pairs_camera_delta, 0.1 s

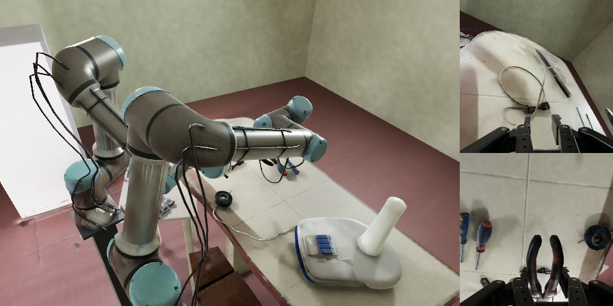R 135 10 1203, -28 50 82, -79 36 -49, 45. L -16 34 1249, 12 -3 99, 82 -56 -12, 32. Camera 914, 0 -80 -60

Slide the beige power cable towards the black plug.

R: position x=+6 y=+5 z=-7 rotation rx=+0.5 ry=-1.4 rz=-0.7 grip=-41 | L: position x=+15 y=+29 z=+56 rotation rx=+7.5 ry=-4.1 rz=+17.3 grip=+1
